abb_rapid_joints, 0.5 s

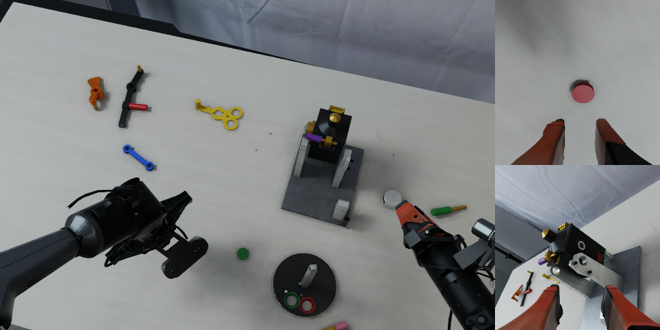R joints -12 93 -29 -59 -55 79, 375 -221 181, 80 53 -26, 17 -64 -75, 32. L joints -21 96 -52 11 51 91, 269 190 73, 11 12 -99, -83 56 -3, 22. Camera 68 -32 895, 41 10 -91, 25 -97 0
T_ROB_R: MoveAbsJ [-12.3,93.3,-29.3,-58.6,-55.3,78.9], vmax, fine, tool0;
T_ROB_R: g_MoveTo 32.3;
T_ROB_L: MoveAbsJ [-20.6,95.8,-52.4,10.8,50.9,90.7], vmax, fine, tool0;
T_ROB_L: g_MoveTo 22.1;

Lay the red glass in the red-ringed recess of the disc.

T_ROB_R: g_MoveTo 32.5;
T_ROB_L: MoveAbsJ [-21.0,96.9,-51.6,12.0,50.3,91.5], vmax, fine, tool0;
T_ROB_L: g_MoveTo 23.3;
